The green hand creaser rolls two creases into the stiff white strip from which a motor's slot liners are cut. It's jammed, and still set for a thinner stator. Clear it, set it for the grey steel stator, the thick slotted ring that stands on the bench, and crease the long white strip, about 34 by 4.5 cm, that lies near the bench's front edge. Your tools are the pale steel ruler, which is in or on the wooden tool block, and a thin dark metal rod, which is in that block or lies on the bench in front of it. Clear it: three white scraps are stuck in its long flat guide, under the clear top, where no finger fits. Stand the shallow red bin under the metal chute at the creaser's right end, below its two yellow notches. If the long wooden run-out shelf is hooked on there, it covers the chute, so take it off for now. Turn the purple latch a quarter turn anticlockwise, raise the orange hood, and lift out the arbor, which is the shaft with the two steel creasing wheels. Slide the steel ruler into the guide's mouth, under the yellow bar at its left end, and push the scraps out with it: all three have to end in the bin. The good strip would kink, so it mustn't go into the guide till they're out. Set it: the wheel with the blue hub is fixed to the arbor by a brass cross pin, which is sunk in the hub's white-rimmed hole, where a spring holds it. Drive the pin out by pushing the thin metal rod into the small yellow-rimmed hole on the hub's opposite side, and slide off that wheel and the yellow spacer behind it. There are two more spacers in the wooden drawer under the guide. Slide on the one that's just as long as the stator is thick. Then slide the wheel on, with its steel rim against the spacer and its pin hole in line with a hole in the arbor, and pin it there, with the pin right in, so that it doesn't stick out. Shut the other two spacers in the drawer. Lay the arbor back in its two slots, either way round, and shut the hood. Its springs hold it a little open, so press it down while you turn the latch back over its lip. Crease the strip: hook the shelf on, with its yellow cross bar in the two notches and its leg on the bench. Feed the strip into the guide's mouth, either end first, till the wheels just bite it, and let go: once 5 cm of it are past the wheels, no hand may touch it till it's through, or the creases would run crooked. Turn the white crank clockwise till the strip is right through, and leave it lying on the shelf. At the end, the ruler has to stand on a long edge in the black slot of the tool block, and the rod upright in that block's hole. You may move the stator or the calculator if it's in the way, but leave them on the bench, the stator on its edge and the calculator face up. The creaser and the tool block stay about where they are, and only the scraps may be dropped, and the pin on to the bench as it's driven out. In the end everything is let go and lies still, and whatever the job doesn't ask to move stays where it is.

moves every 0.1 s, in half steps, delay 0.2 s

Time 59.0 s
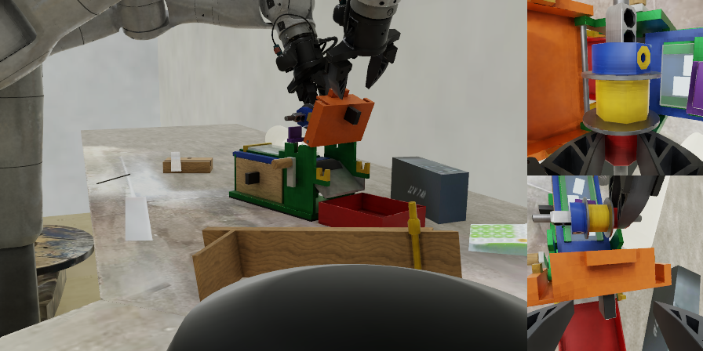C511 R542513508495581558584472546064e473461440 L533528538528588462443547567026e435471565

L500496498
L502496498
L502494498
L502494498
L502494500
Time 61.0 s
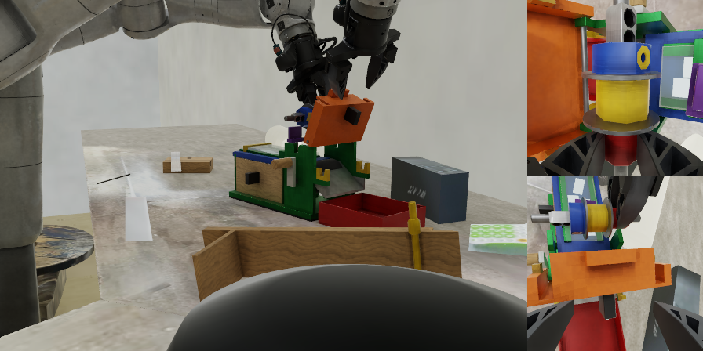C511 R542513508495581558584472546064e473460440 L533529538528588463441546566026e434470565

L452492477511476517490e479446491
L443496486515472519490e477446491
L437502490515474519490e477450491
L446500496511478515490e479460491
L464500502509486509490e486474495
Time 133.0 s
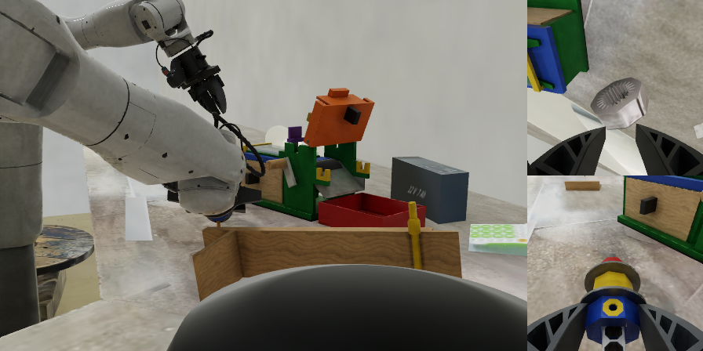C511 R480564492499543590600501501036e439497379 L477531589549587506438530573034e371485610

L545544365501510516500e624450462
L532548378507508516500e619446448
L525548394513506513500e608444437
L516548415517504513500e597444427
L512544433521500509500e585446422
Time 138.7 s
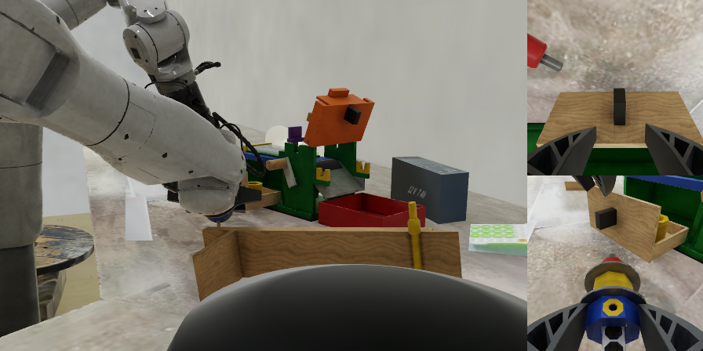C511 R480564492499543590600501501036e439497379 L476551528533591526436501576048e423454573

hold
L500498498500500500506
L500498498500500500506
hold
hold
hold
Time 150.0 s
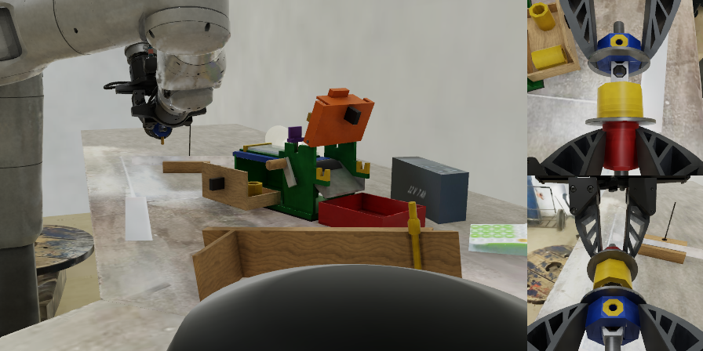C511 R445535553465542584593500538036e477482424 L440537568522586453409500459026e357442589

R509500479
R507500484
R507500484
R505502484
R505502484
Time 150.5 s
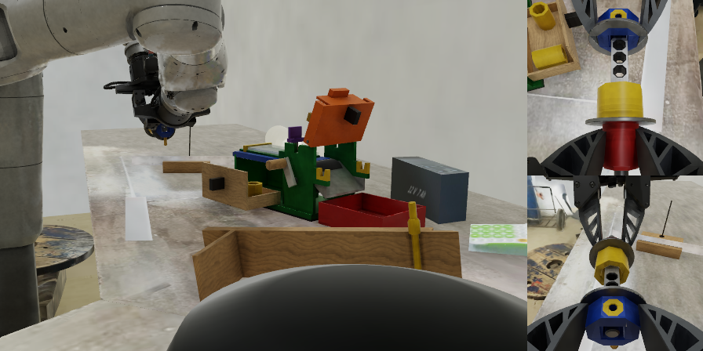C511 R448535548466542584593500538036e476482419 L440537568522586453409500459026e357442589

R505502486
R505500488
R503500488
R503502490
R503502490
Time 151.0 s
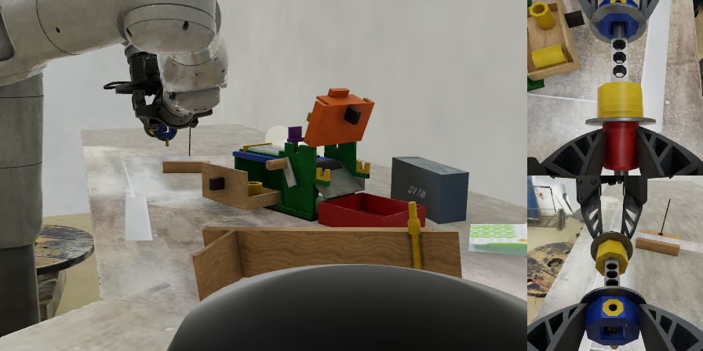C511 R449535545466542584593500538036e474482415 L440537568521586453409500459026e357442589

R501500490
R501500492
R501502492
R501502492
R501502492
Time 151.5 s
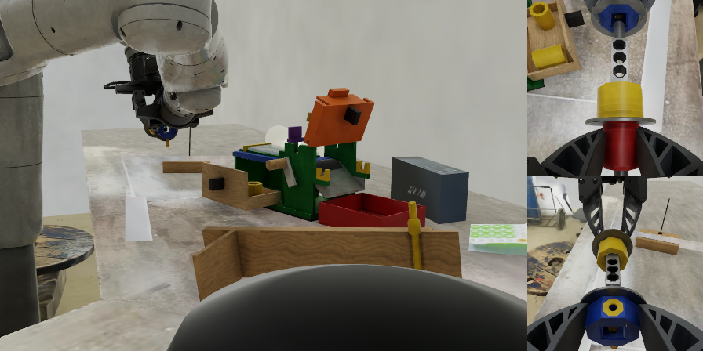C511 R450535543466542584593500538036e473482413 L440537568521586453409500459026e357442589

R502502494
R502502494
R501500492
R501500492
R501502492
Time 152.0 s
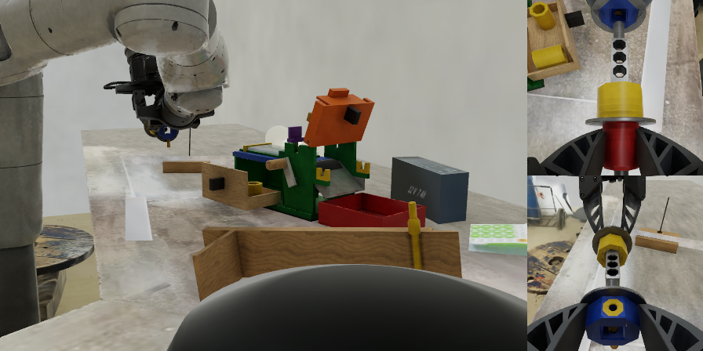C511 R450535541466542584593500538036e473483412 L440537568521586453409500459026e357442589

R501502492
R502502494
hold
hold
hold
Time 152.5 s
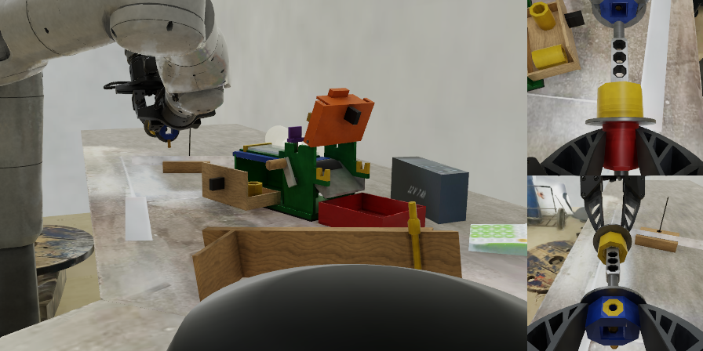C511 R451535540466542584593500538036e472482411 L440537568521586453409500459026e357442589

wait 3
R498514494492496497490e503490508
R499552478471488490490e508464532
R511596453445482480490e512432559
R545618417422482471490e505404582
R588602380407490464490e488384591
R629562355405504458490e466376590
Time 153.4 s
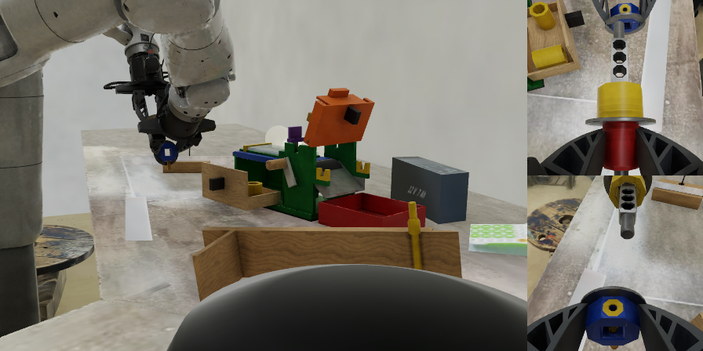C511 R452549532464567565589504546036e472473418 L440537568521586453409500459026e357442589

R642514352415514458490e449384582
R628478373433520462490e448408564
R587470420460516475490e461442541
R538484469485506489490e483476517
R509496491
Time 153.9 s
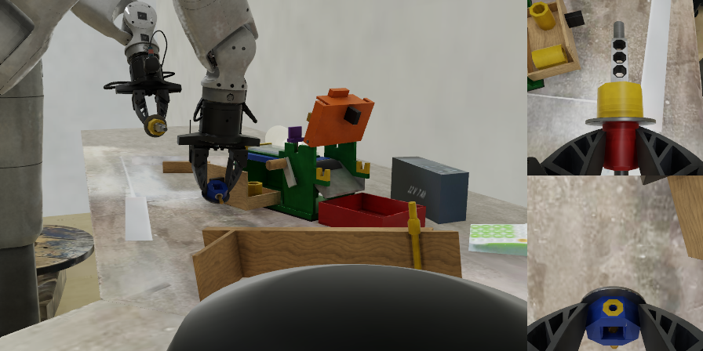C511 R481558499493600503594506535036e465448437 L440537568521586453409500459026e357442589

hold
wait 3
R524526470484506495490e508506526
R574572403451518485490e521526579
R609592354428520475490e530546616
R594566377440512476490e521546599
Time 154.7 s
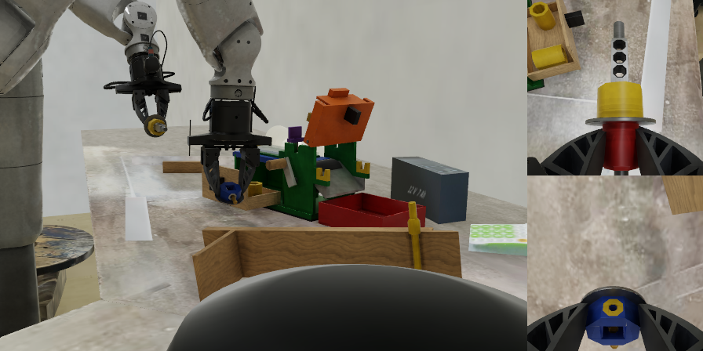C511 R488560491498599490596504529036e464446442 L440537568521586453409500459026e357442589

R543526447473504488490e509524547
R511504489494502496490
hold
hold
hold
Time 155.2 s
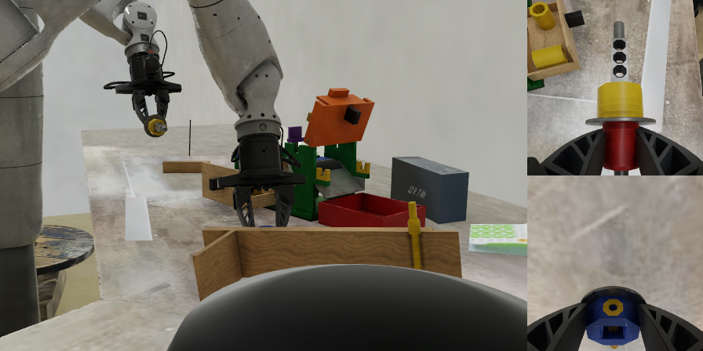C511 R502570472508591459598500520036e467453457 L440537568521586453409500459026e357442589

hold
R500510502
R500518502
R500516500
R500508502500498500521e491496523
R500502502500500500520e489492523
R504498498498500498515
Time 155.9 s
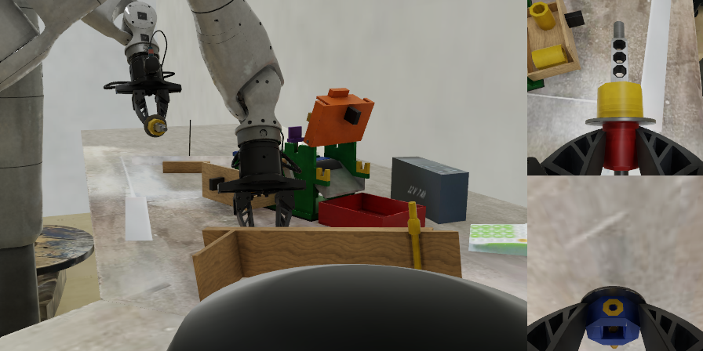C511 R502573472508591459598501520038e468454458 L440537568521586453409500459026e357442589

hold
hold
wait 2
R500464504
R499430508
R503450510
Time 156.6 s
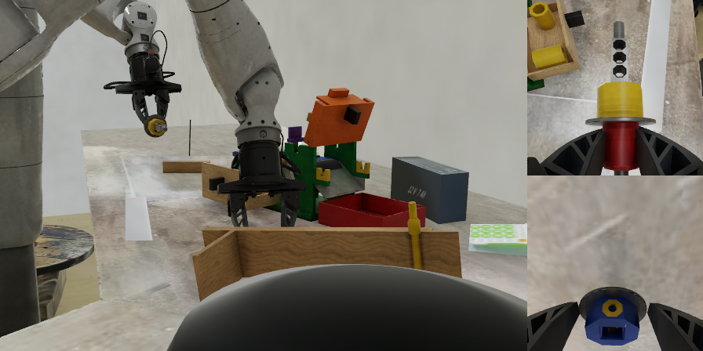C511 R502572472508591458598501520055e467453461 L440537568521586453409500459026e357442589

R500486504e487486509
Re493496509
hold
hold
hold
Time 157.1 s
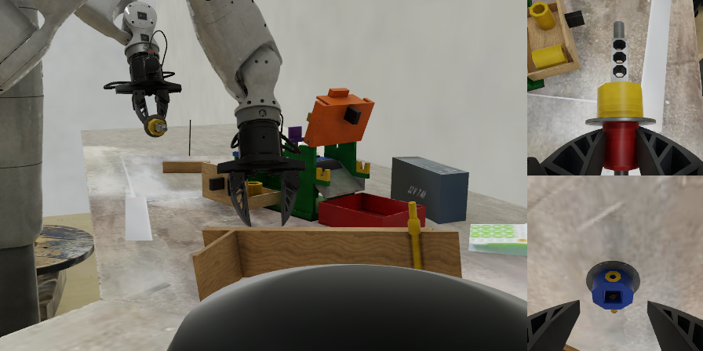C511 R502565473508591458598500520055e463448461 L440537568521586453409500459026e357442589

R489506515508496503500e503500490
R461518553525490512500e510500465
R425524605550484523500e520504435
R396506653570480527500e524510408
R384466678582478527500e521516392
R388422684588480520500e515522389
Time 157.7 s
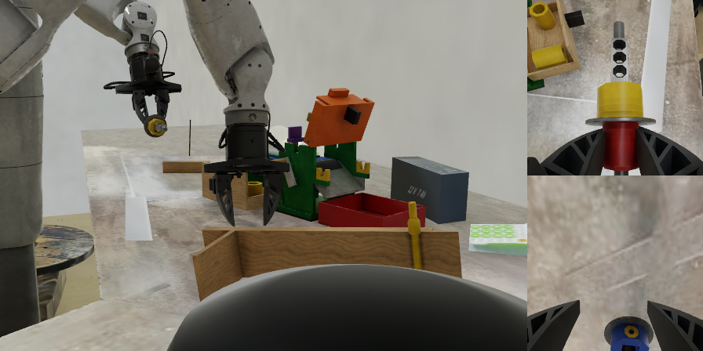C511 R492568488501598483596504529055e465448452 L440537568521586453409500459026e357442589

R403390661583484514500e507524395
R426386623567488510500e502524416
R457418571542494505500e501518448
R482464527518498503500e499508478
R494492504
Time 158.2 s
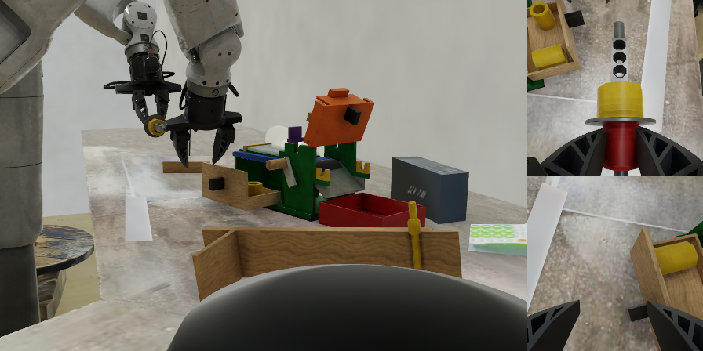C511 R469548526486588546590492543055e467453430 L440537568521586453409500459026e357442589

R498496502
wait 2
R491500511504498502500e504506500
R470502532517494509500e516526499
R444502558531490520500e530554498
R427494573544490529500e538578493
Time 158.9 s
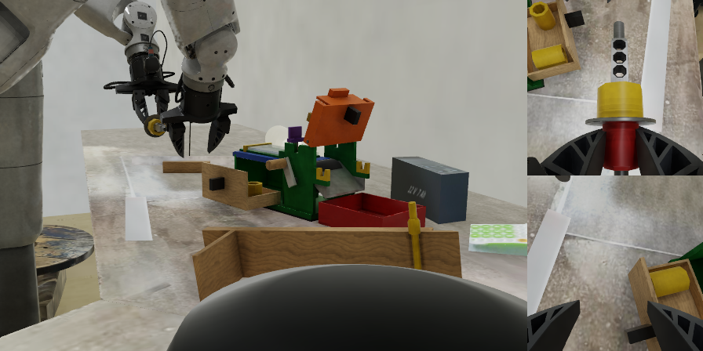C511 R466545530484584552590491543055e468456427 L440537568521586453409500459026e357442589

R421480577552492535500e538594491
R429466571555498538500e531600488
R446454558553504539500e523598484
R465450542546508535500e513588481
R482458527536510528500e505570484
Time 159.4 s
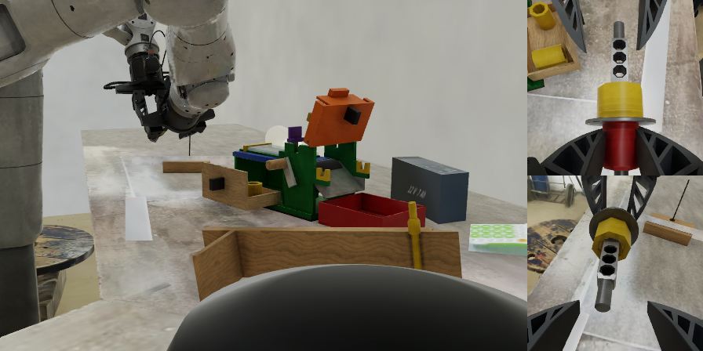C511 R449539549462547580589495545055e476474426 L440537568521586453409500459026e357442589

R495474514523508516500e501544488
R498490504508504505500e500518494
hold
hold
hold
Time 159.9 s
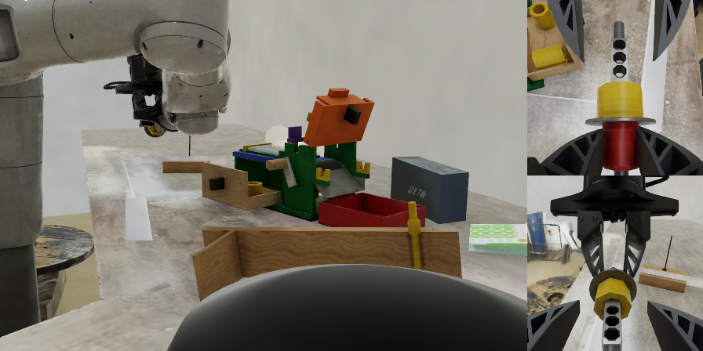C511 R445532554461521590592501540055e478487423 L440537568521586453409500459026e357442589

hold
R497504510
R491510519
R488514525
R488514525
R488512525
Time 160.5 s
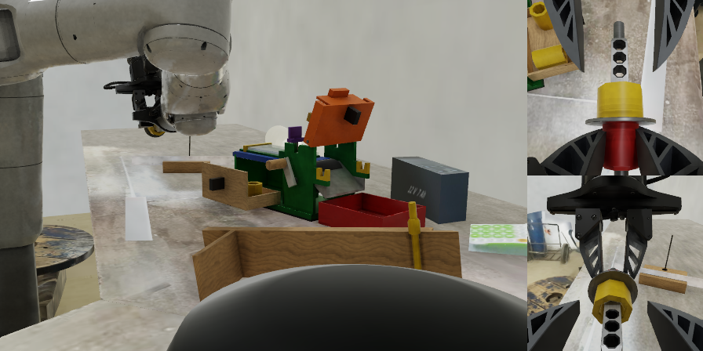C511 R444533556461521590592500539055e478488425 L440537568521586453409500459026e357442589

R488512525
R489508519
R495504508502500502465
R498500502502500502465
R500502500500500500477
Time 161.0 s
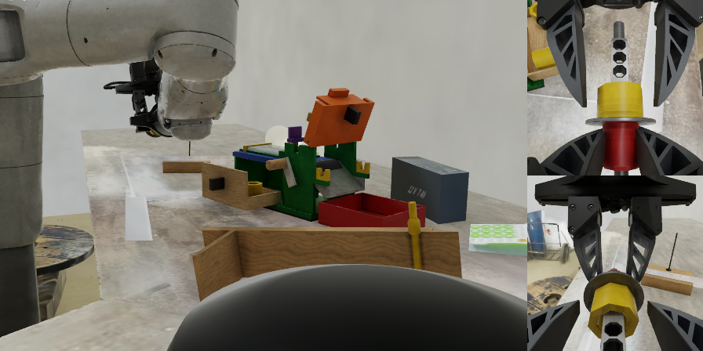C511 R441536561461521590592501540049e480490431 L440537568521586453409500459026e357442589

R500500500500500500484
R500500500500500500484
R500500500500500500484
R505500490
R511500479
R514500473
R512500471
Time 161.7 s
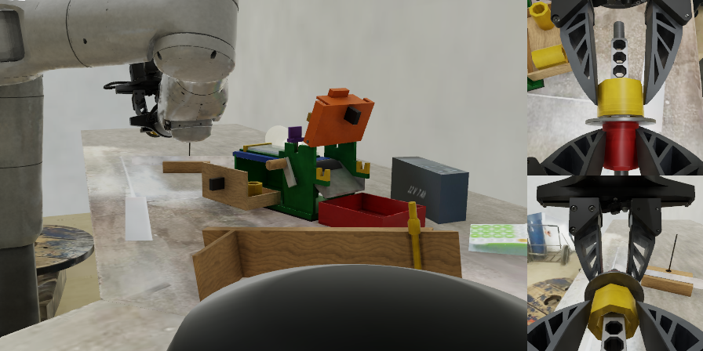C511 R442536560461520590592501540036e480490430 L440537568521586453409500459026e357442589

R512500471
R510500475
R513500477
R512500475
R512500473
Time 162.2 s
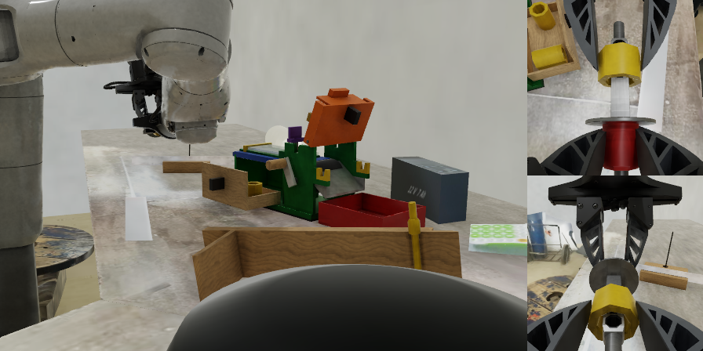C511 R445535554461520590592501540036e478489423 L440537568521586453409500459026e357442589

R510500473
R511500477
R511500479
R509500483
R507500484
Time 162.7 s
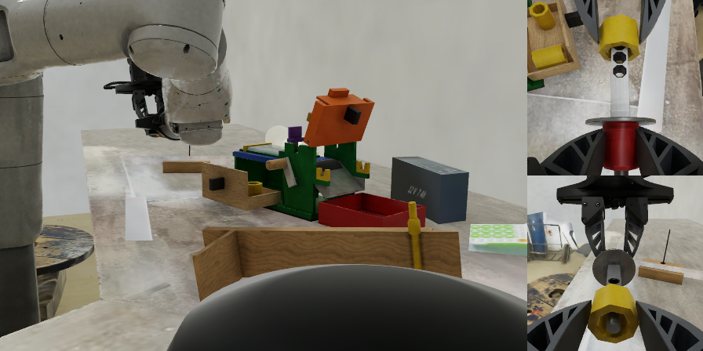C511 R447535548461520590592501540036e476489417 L440537568521586453409500459026e357442589

R505498484
R505498486
R505500488
R505502488
R505500490
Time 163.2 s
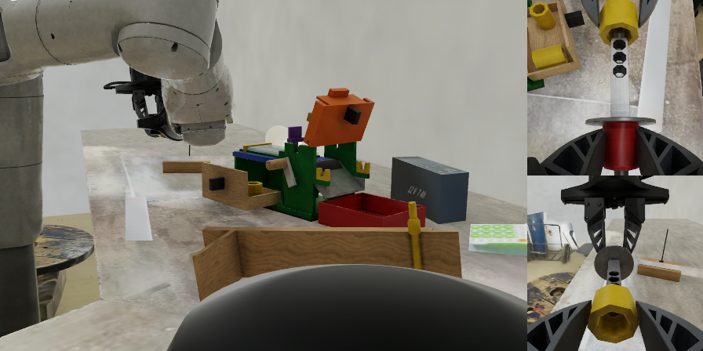C511 R449535544461520590592501539036e474489413 L440537568521586453409500459026e357442589

R505500492
R503500492
R503500492
R501500492
R502500494
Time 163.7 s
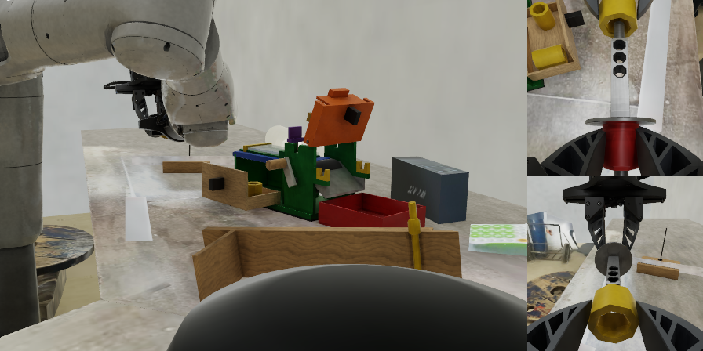C511 R450535542461520590592501539036e473489411 L440537568521586453409500459026e357442589

R502500494
R504500494
R503500492
R504500494
R502500494
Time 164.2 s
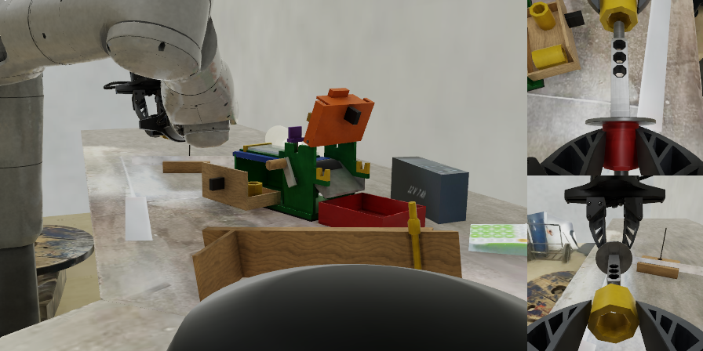C511 R451535540461520590592501539036e472489410 L440537568521586453409500459026e357442589

R502500494
R502500494
R504500494
R502500494
hold
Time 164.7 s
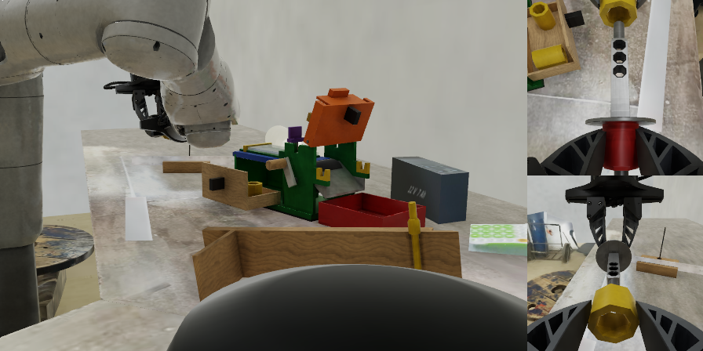C511 R451535539461520590592501539036e471489409 L440537568521586453409500459026e357442589

hold
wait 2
R500500500500498496490e500498500
R504502502501496488490e502494504
R508506503502492476490e505486510
R512510505504488464490e507480516
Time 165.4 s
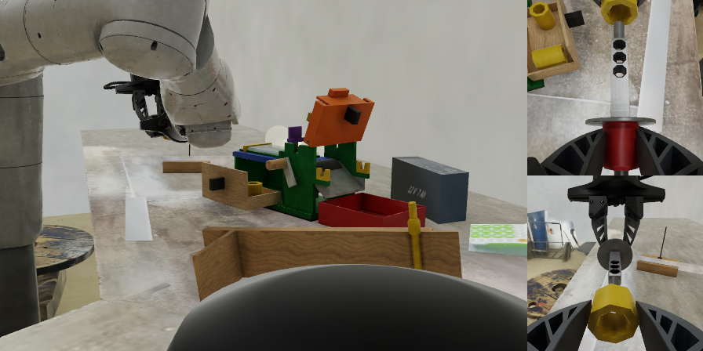C511 R452535538461521590591498540036e471488408 L440537568521586453409500459026e357442589

R516512507503484456490e507476520
R522514507503482448490e508470524
R528514504502478442490e508464526
R534514504502476438490e506460528
R540516503502474434490e504458530
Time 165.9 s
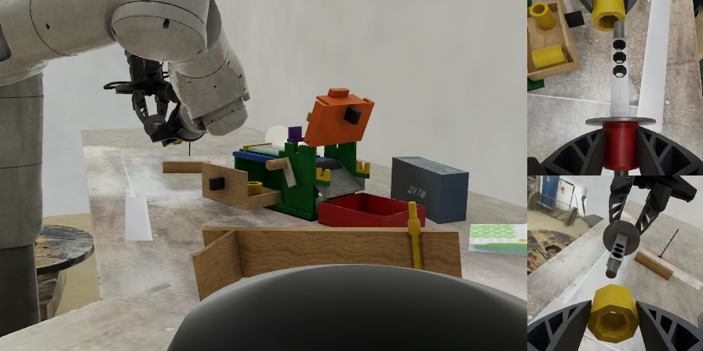C511 R455538539459534585577463552036e473482413 L440537568521586453409500459026e357442589

R546514501500472434490e502456530
R552512499498472436490e500456530
R558508498496472436490e498456528
R560504496494474440490e496458526
R560500496492476446490e494460524
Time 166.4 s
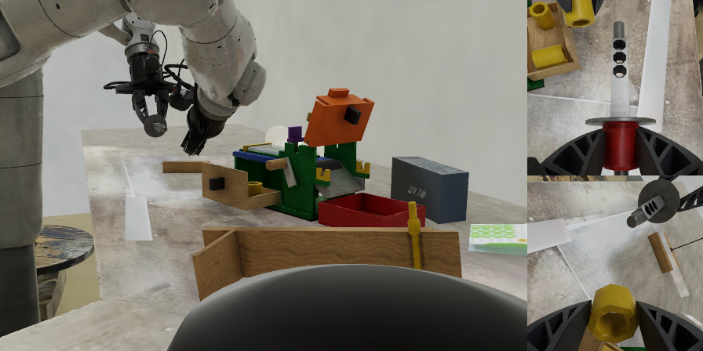C511 R467543538467557575528430566036e473472419 L440537568521586453409500459026e357442589

R554498496493480452490e493466520
R548496497493484460490e493472516
R536494496494488472490e495478512
R522496499497492484490e497486508
R508498499500496494490e498494504
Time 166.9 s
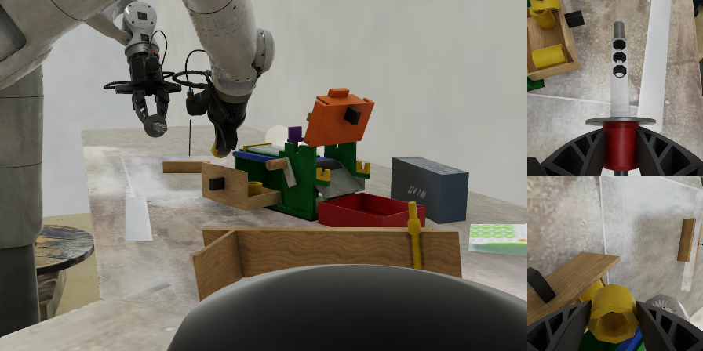C511 R480543537482573566484432572036e472464424 L440537568521586453409500459026e357442589

hold
hold
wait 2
R502502504498498496490e501496508
R503510508495488488490e502492524
R505520512489474479490e503484544
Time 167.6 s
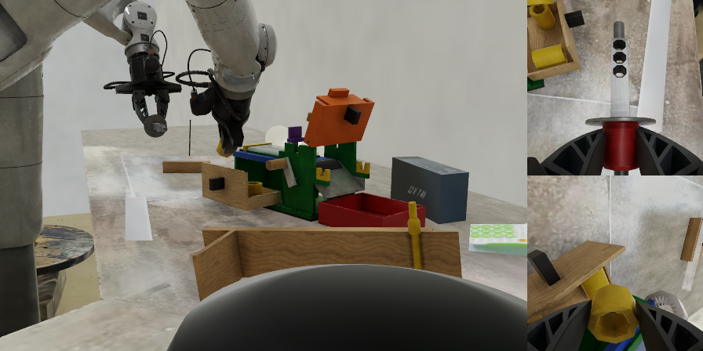C511 R482542537483575564479434572036e471462426 L440537568521586453409500459026e357442589

R507530514482462469490e502480564
R509536515478454463490e499478578
R513540513473450462490e496478588
R519540511471450460490e490480593
R523534509469452460490e484482591
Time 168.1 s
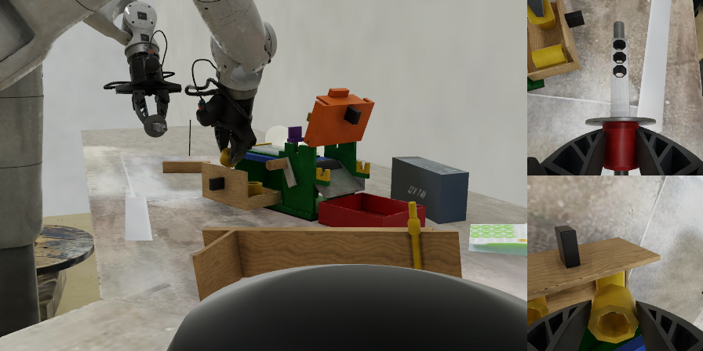C511 R484549539486587548442454567036e471458439 L440537568521586453409500459026e357442589

R524526506467454462490e482486585
R526518506472462466490e481492573
R522512507478472475490e482496557
R512506505487484485490e488498535
R506502504496494494490e495500514
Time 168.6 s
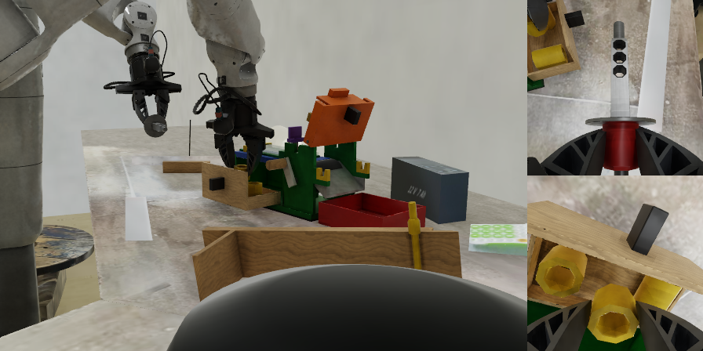C511 R490556540503598520410494544036e468454459 L440537568521586453409500459026e357442589

hold
hold
hold
hold
R502508500
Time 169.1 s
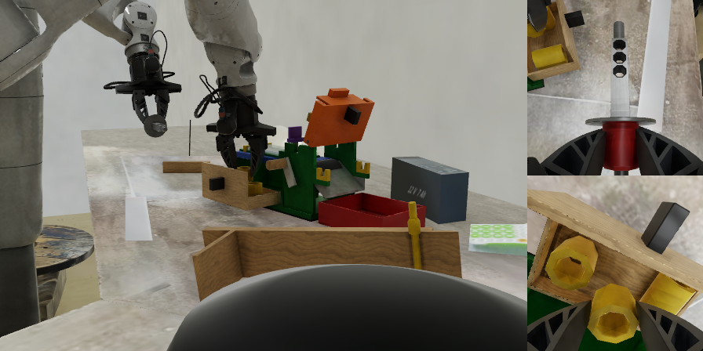C511 R491557540506598517408499540036e467454463 L440537568521586453409500459026e357442589

R504516500
R502526500
R500530500e493502520
R498532500e491500523
R502530498
R500524498
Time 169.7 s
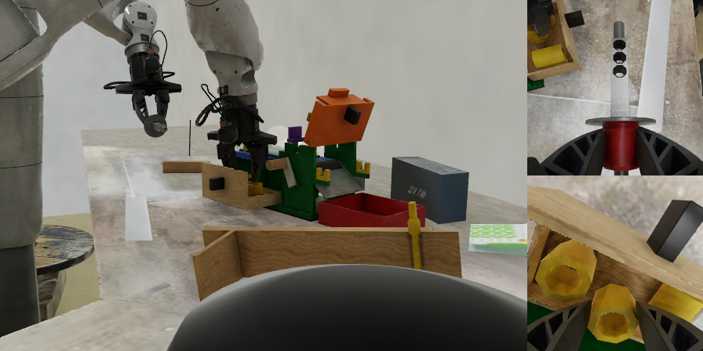C511 R492562541506598517408499540036e467455465 L440537568521586453409500459026e357442589

R498514498500500498514
R498504500500500498507
hold
hold
hold
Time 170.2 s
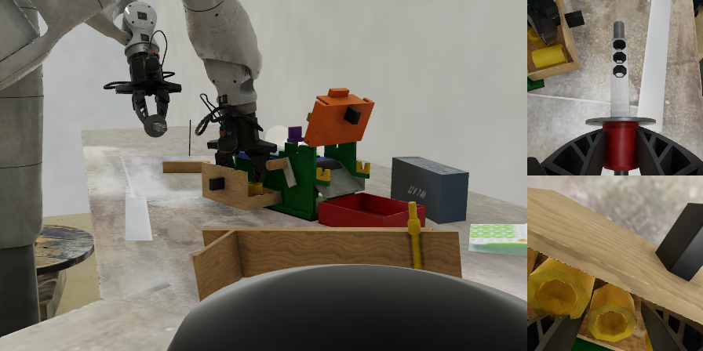C511 R492565540507598517408500540044e467456467 L440537568521586453409500459026e357442589

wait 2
R500468500
R500438500
R504452496504512498500
R505484486504522498500e478470497
R503502478502520500500e482478501
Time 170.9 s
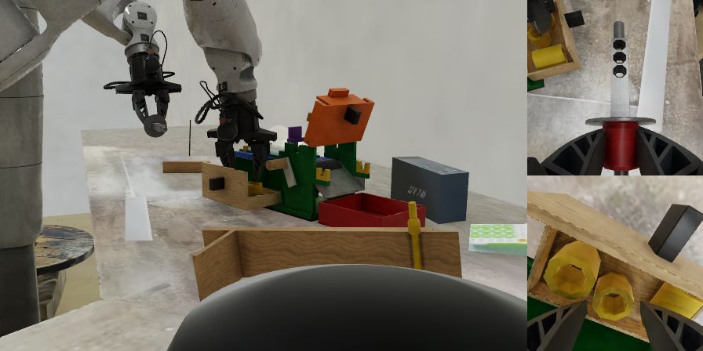C511 R492559540508598516409500542044e465452465 L440537568521586453409500459026e357442589

R507500480502516498500
R505500482502516498500
R505500484502518498500
R503500486502514498500
R503500486502512498500
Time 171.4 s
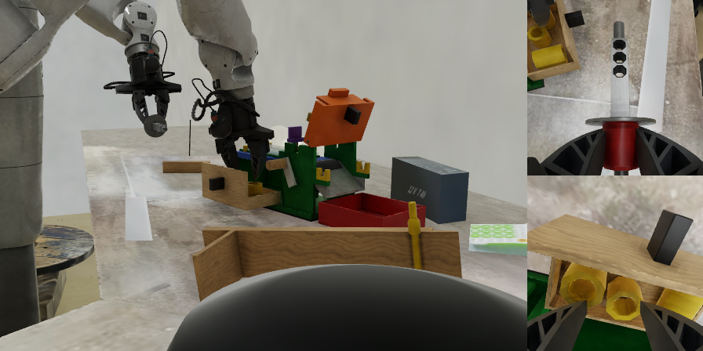C511 R493558536512598517418500557044e461447464 L440537568521586453409500459026e357442589

R503500488502512498500
R503500490502512498500
R503500490502510500500
R503500490502510500500
R503500492502510498500
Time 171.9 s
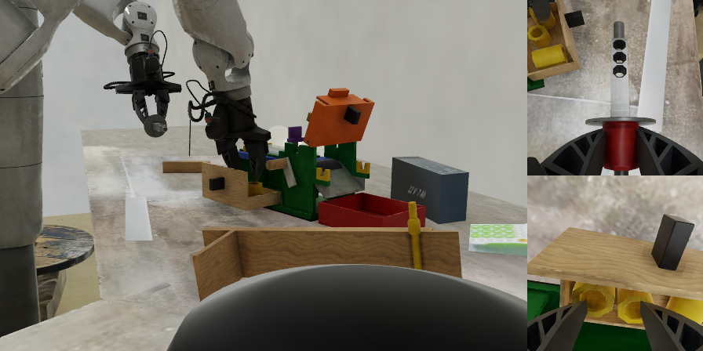C511 R493558533515597517424500565044e460446463 L440537568521586453409500459026e357442589

R502500494
R502500494500504500500
R504500494500506500500
R503500492502508500500
R501500492502508500500
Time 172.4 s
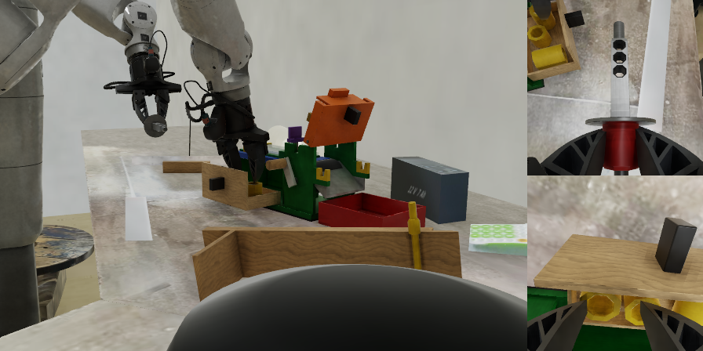C511 R494557531517597517429500570044e460445462 L440537568521586453409500459026e357442589

R501500492502508500500
R504500494502506498500
R504500494500506498500
R502500494500508500500
R502500494502508500500
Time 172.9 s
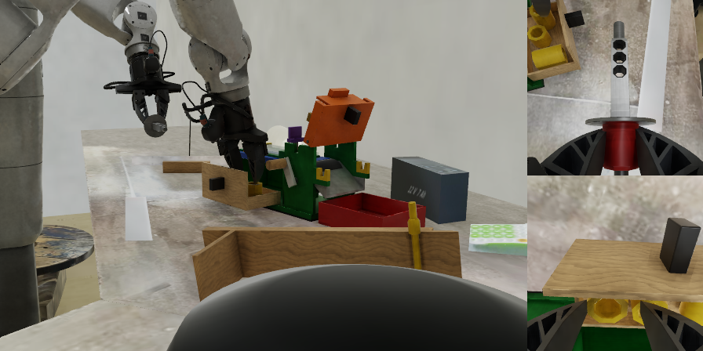C511 R494557530519597517433500574044e459444461 L440537568521586453409500459026e357442589

R502500494
R502500496
hold
hold
hold
